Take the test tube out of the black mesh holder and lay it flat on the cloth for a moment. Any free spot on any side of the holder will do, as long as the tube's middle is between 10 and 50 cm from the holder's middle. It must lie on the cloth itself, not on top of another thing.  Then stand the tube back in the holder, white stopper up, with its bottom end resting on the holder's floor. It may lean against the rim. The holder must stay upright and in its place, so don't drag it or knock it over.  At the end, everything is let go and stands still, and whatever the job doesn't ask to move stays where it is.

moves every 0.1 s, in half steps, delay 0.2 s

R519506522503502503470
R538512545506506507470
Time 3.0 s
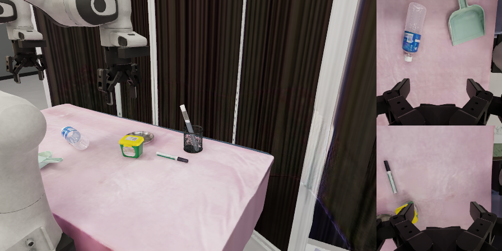C522 R447558440499600499442499419085e381471344 L338558511498600496447496415085e277471413

R540516547506506507473
R550522561507508510482
R557528569508508514491
R563528576509508516500
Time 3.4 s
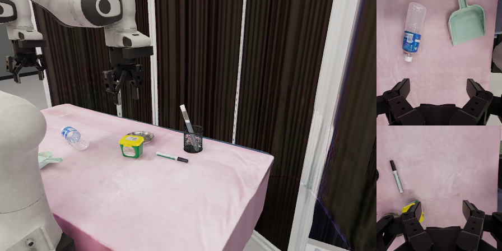C522 R451559445498600503440501420055e385469349 L338558511498600496447496415085e277471413

R568530580511508518500
R571532584511510518500
R571532588511510518500
R552526566508506512500
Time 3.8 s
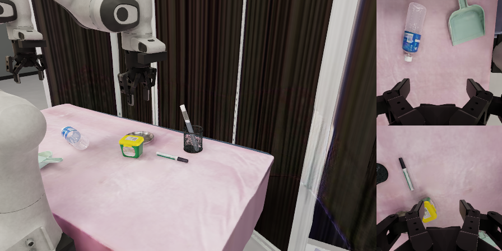C522 R460561455492599510435503424055e393465359 L338558511498600496447496415085e277471413

R551526569508506512500
R552526573510506514500
R560526581513508515500
R551524563510506512500
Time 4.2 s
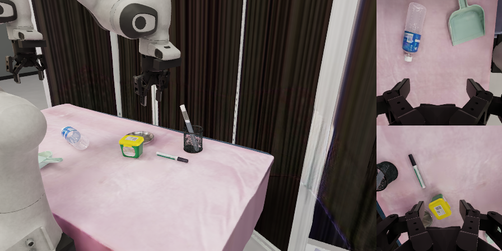C522 R467564464487598515431502427055e401464370 L338558511498600496447496415085e277471413

R556528565510506512500
R557530569512506513500
R562530580515508515500
R551526563509506510500
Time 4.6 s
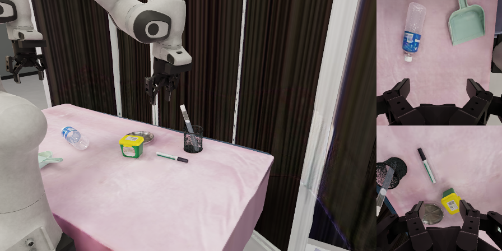C522 R474567473482596522428502431055e408464379 L338558511498600496447496415085e277471413

R556528565509506510500
R557530571510506512500
R565530582514508513500
R553528564509506510500
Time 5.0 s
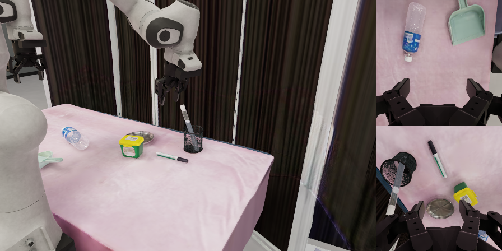C522 R481569482478593528424502435055e414466387 L338558511498600496447496415085e277471413

R557532563509506510500
R558532567510506512500
R561530570512506511500
R556526557509504510500
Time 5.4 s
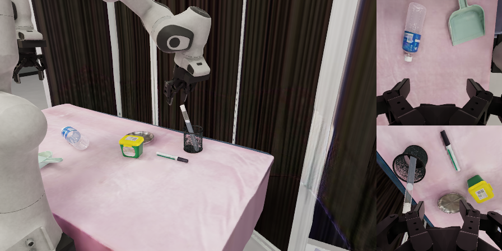C522 R487572491475591535421502438055e420470396 L338558511498600496447496415085e277471413

R548528551507502510500
R540526545505502511500
R535522542505500511500
R530520539505500509500
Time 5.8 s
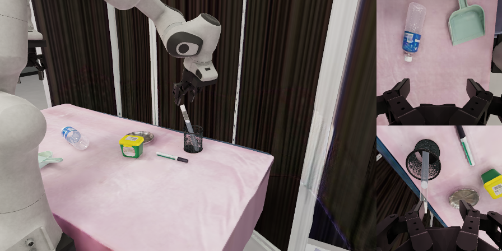C522 R494575498474588539419502442055e425474403 L338558511498600496447496415085e277471413

R526518534504500507500
R521516529504500507500
R518516526504500507500
R515514523504498507500
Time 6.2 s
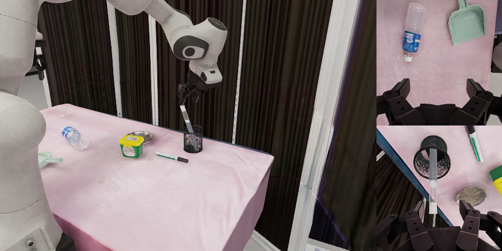C522 R498577503473587541418501443055e429477407 L338558511498600496447496415085e277471413

R514514521504498507500
R514514521504498507500
R513512517504498507500
R510510512504498505500
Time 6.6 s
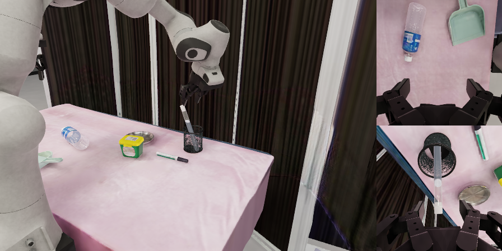C522 R499578505472586542417501444055e431479409 L338558511498600496447496415085e277471413

R507508509504498505500
R504508505
R502506506
R502506506
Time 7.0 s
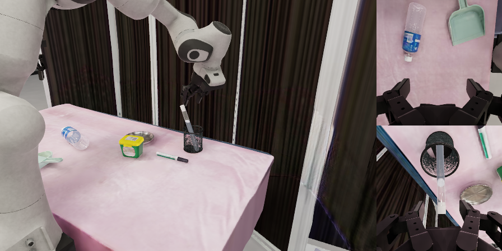C522 R500578506472586543417501444055e432480410 L338558511498600496447496415085e277471413

R503508503
R503506503
R502504501
hold
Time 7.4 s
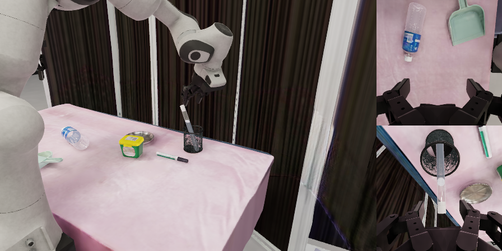C522 R501579507470585543418500443055e433480410 L338558511498600496447496415085e277471413

hold
R498498501
hold
hold
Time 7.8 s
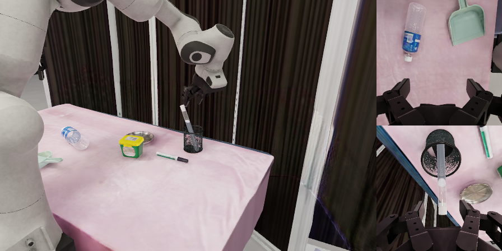C522 R501579507469585543418500443055e433481411 L338558511498600496447496415085e277471413

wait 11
R488522510500500500490
R479542522500502500490
R479542522499502498493
R481552528
R486554531
R490552530
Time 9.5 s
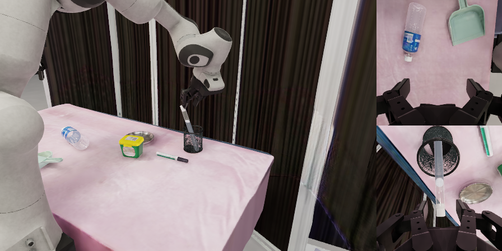C522 R498583509469585543418498443045e433482412 L338558511498600496447496415085e277471413

R493544527
R496538522
R498532521
R499528519
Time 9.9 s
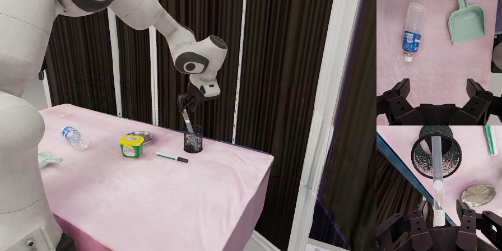C522 R495589512469585543418498443045e434484414 L338558511498600496447496415085e277471413

R499526519
R501526518
R501526518
R501524518
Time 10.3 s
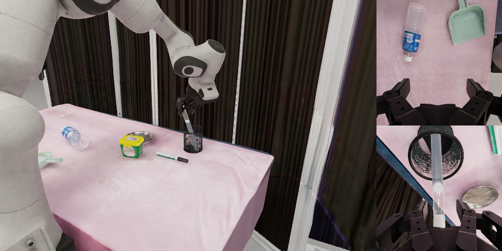C522 R494592513469585543417498444045e434485416 L338558511498600496447496415085e277471413

R503518518
R504514515
R506510515
R506508513
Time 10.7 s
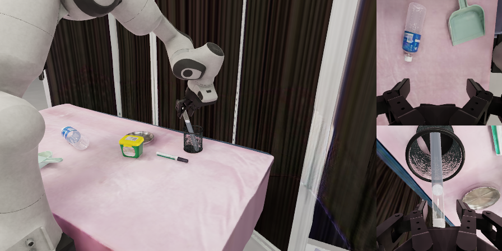C522 R494594514469585543417498444045e435486417 L338558511498600496447496415085e277471413

R506508513
R506508513
R505506511
R505506509
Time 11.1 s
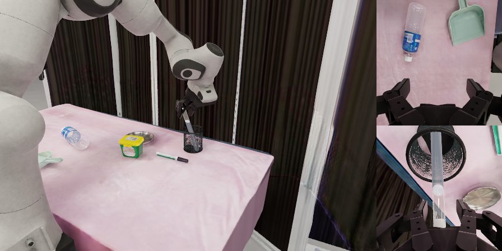C522 R494595514470585543417499444045e435486417 L338558511498600496447496415085e277471413

R504502507
R504500505
R502498501
hold
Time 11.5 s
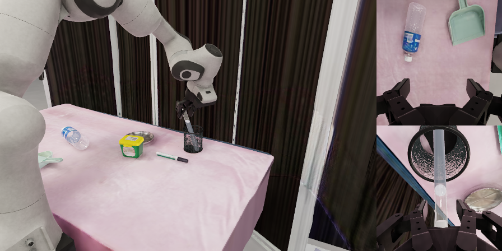C522 R494596515471585543417500444045e435486418 L338558511498600496447496415085e277471413

hold
hold
hold
R501500498501500502460
R501500498501500502460
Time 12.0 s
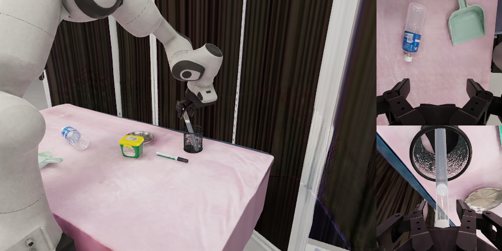C522 R494595516471585543417500443045e435487418 L338558511498600496447496415085e277471413

R501500498501500502460
R501500498498500501467
R501500498498500501476
R501500498498500501482
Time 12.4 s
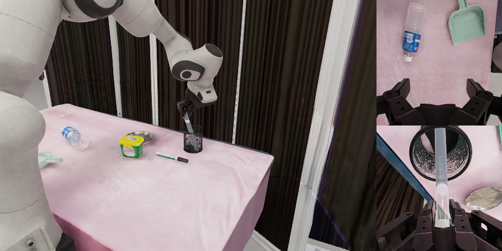C522 R494595516471585544417500444019e435487418 L338558511498600496447496415085e277471413

R501500498498500501482
R501500498498500501482
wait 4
R495478504
R492458508
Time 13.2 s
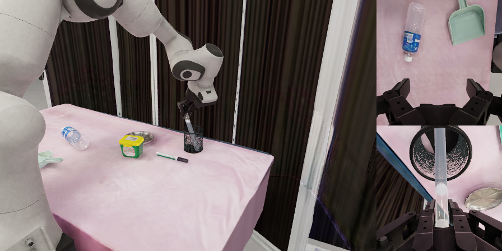C522 R495595516470585544417500444019e435487418 L338558511498600496447496415085e277471413

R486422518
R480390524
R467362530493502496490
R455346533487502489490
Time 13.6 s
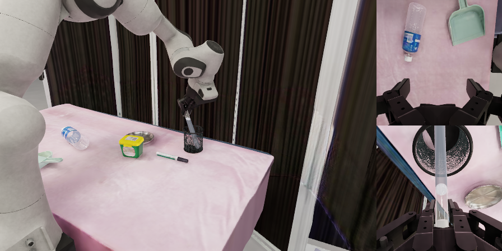C522 R495590518470585543418500443018e433485417 L338558511498600496447496415085e277471413

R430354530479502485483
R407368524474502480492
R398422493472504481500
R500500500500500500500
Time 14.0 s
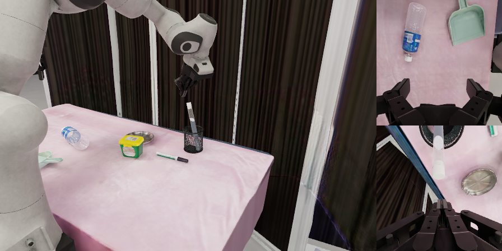C522 R488568523475590535418500442001e428481414 L338558511498600496447496415085e277471413

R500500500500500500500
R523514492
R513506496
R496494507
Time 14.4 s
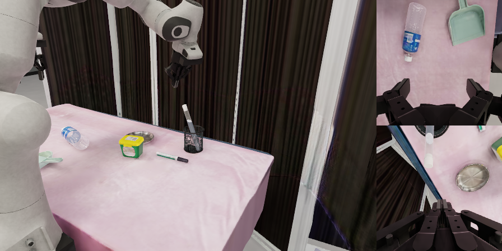C522 R485565523478592531418500443001e424479413 L338558511498600496447496415085e277471413

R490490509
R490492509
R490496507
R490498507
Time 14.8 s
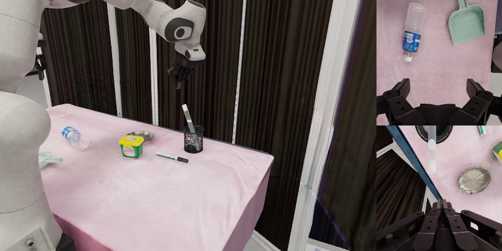C522 R486565523478592531417500444001e425479414 L338558511498600496447496415085e277471413

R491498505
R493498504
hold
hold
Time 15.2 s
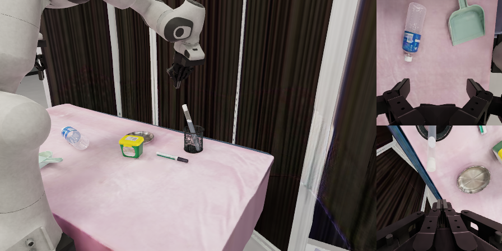C522 R485565524478592531418500442001e425479414 L338558511498600496447496415085e277471413

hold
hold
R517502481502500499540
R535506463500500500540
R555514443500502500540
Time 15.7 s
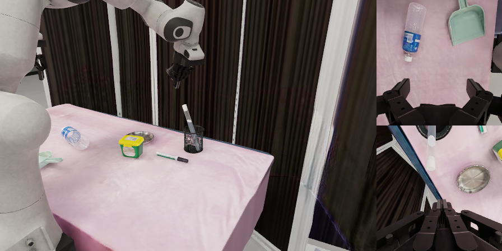C522 R485565524478592532419500442004e425479414 L338558511498600496447496415085e277471413

R567522427501502502540
R552522435501502502533
R545528439504502505525
R533532449506502507516
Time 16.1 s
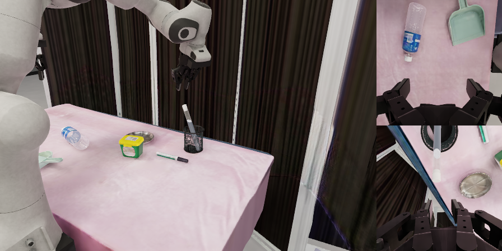C522 R494567517479592532418501442039e427479412 L338558511498600496447496415085e277471413

R529534454508502508507
R525530462508502506500
R520532474508502506500
R512534484510502506500
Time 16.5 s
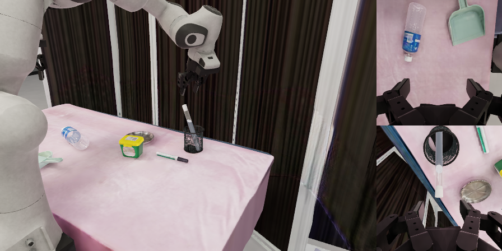C522 R499570511476590536418500443055e429479411 L338558511498600496447496415085e277471413

R508534492510502506500
R507534496510504506500
R507534496507504504500
R507532496507504504500
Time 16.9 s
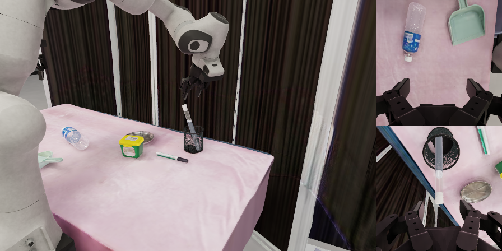C522 R500573509472587540418500443055e431480410 L338558511498600496447496415085e277471413

R507530496507504504500
R507528496507504504500
R507522496506504500500
R507516496
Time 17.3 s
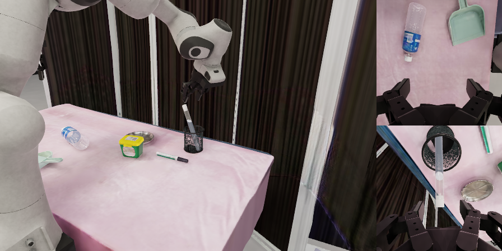C522 R500577509470585543417499444055e432481411 L338558511498600496447496415085e277471413

R503512497
R501508498
R501508498
R503508495
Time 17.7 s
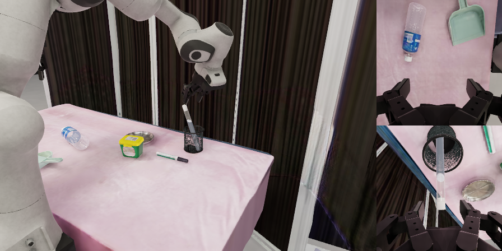C522 R501578510470584544417500444055e433481411 L338558511498600496447496415085e277471413

R502508493
R500504494
R499500496
hold
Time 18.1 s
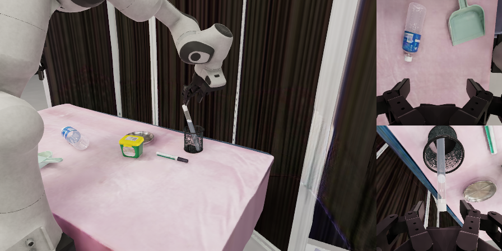C522 R501579509471585545416501445055e433481411 L338558511498600496447496415085e277471413

R498494501
R498494501
R498496499
R499496498
hold
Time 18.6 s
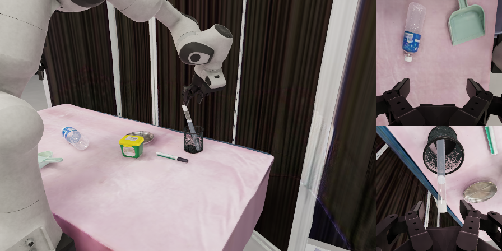C522 R501579509471584545416501445055e433481411 L338558511498600496447496415085e277471413

hold
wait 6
R496524507499500502490
R489546513499502502490
R490548515499502502492
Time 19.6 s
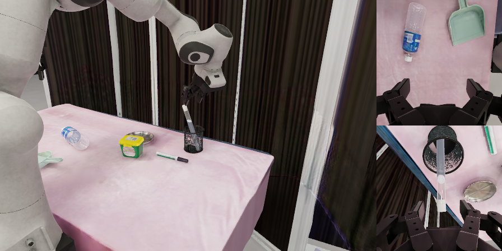C522 R501579509471584545416501445053e433481411 L338558511498600496447496415085e277471413

R490558524
R491558527
R494556531
R496548528498500499500
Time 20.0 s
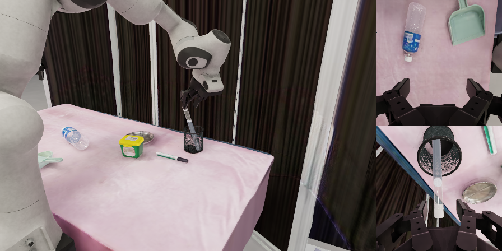C522 R498585510470584545416499446045e434482412 L338558511498600496447496415085e277471413

R497542528
R499534527
R501530527
R501528527
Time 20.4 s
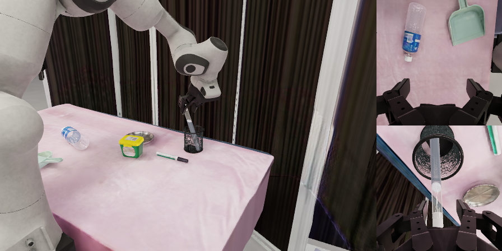C522 R497590512470585544416498446045e435484414 L338558511498600496447496415085e277471413

R501528527
R502530529
R503528526
R505524526
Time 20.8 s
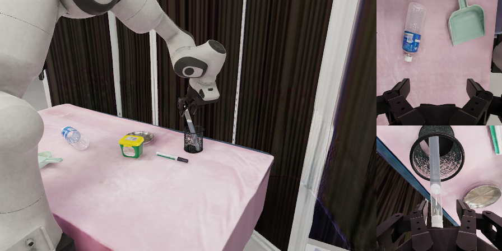C522 R496592513470585544416498446045e435485415 L338558511498600496447496415085e277471413

R507518523
R508514521
R508512521
R508510521
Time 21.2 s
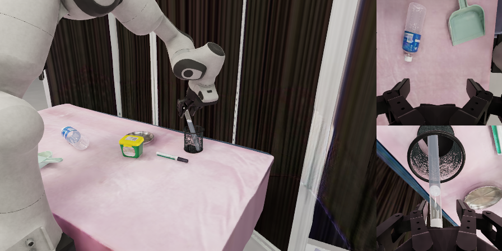C522 R495594513470585544416498446045e435486416 L338558511498600496447496415085e277471413

R507510519
R508510514
R507506509
R507504502
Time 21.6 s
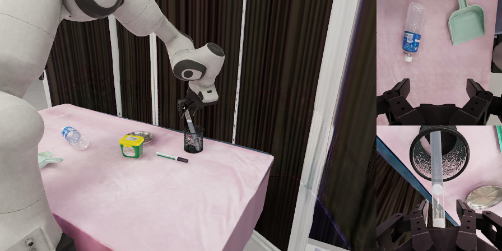C522 R496595516470585544416499446045e436487417 L338558511498600496447496415085e277471413

R503498497
R501496496
R499496496
R497496497
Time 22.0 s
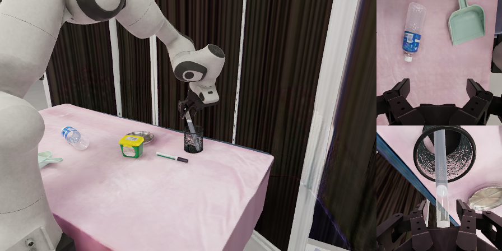C522 R497596516471585544416499446045e436488418 L338558511498600496447496415085e277471413

R495496497
R495496497
R495496497
R495496495
R496496495
R496496495
R496496495
R496496495
R495498495
R495498495
R496500495
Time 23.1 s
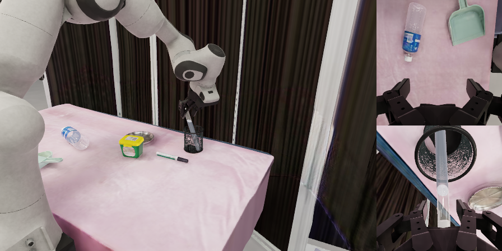C522 R497595516471585544416499446045e436488418 L338558511498600496447496415085e277471413

R497502497
hold
hold
hold
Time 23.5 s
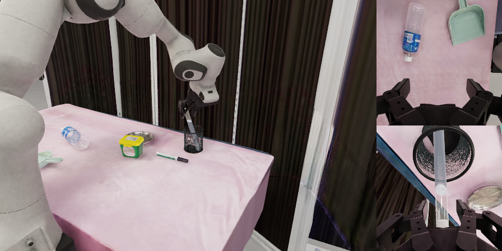C522 R496595516471585544416499446045e436487418 L338558511498600496447496415085e277471413

hold
hold
R501498502502502499460
R501498502502502499460
R500500500502500499460
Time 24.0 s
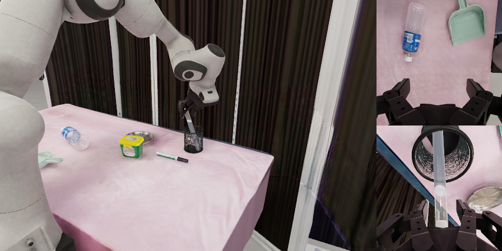C522 R496595516471585544416499446043e436487418 L338558511498600496447496415085e277471413

R502500499500500500467
R502502499500500500476
R502502499500500500482
R502502499500500500482
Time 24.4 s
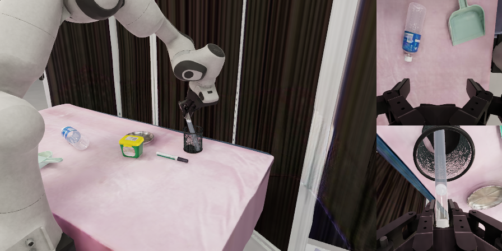C522 R496595516470585544416499446018e436487418 L338558511498600496447496415085e277471413

R502502499500500500482
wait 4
R497480505
R494458510
R486422518
R478390527
R467364536491500496490
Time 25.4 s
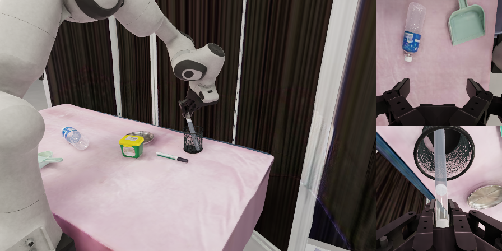C522 R496592516471584545416500446018e435486417 L338558511498600496447496415085e277471413

R458352543483502492490
R437356534473502487490
R421368520468502484490
R418416484468504484490
